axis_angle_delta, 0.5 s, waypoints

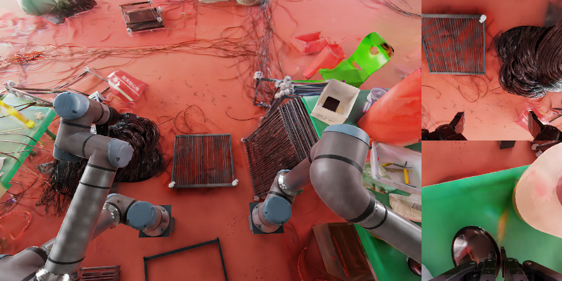R -168 -796 533, 0 0 -100, 99 -17 0, 9. L 368 364 717, 49 0 -87, -1 100 -1, 88. Camera -126 -25 1355, 50 1 -86, -3 -100 -3

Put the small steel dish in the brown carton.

right position: 0.1 0.0 6.3; gripper: 0.0
